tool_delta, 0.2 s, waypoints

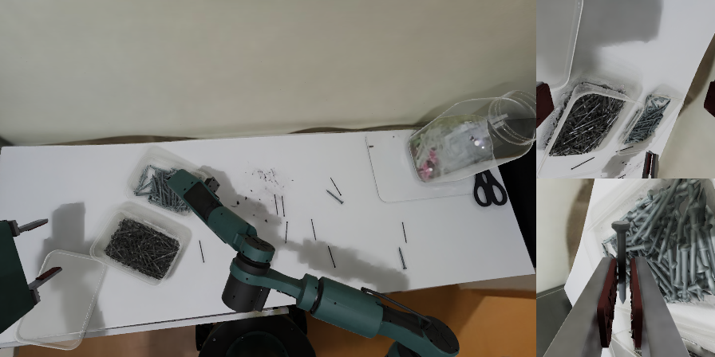R -126 627 155, -55 67 49, 49 74 -46, 6. L -350 573 25, 14 88 46, -17 -44 88, 86. Camera 697, 9 96 28, 100 -10 0

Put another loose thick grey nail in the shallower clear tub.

R500509508500500500494 L500500500
